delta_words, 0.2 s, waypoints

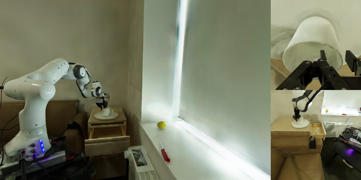R -358 438 1484, 14 94 31, -96 6 27, 41. Camera 520, 0 14 99, 100 -2 0

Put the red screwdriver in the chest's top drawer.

R left 1 up 9 near 4 tipaway 0 open 1
